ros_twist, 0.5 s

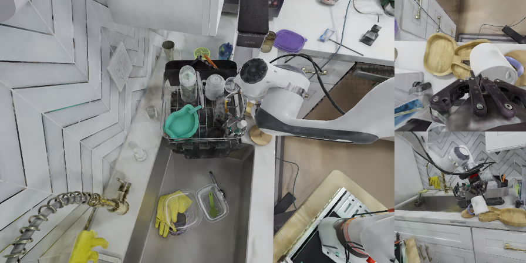R 564 -83 100, 1 -49 -87, -66 65 -37, 8. Camera 379 423 765, 35 -29 -89, -65 -76 0

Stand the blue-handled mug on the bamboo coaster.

twist: {linear: {x: -0.006, y: 0.000, z: 0.062}, angular: {x: 0.13, y: -0.05, z: 0.01}}
gripper: {position: 0.000}
